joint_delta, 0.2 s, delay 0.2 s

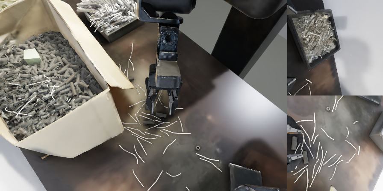R joints 13 -13 44 -126 2 74 1, 252 26 52, 38 39 -84, 71 -71 0, 43. L joints 31 11 21 -130 0 42 -34, 359 335 142, 79 -22 -58, -28 -96 -2, 107. Camera 458 180 620, -31 -34 -89, -75 67 0

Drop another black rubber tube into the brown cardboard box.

R482601480551516602457501
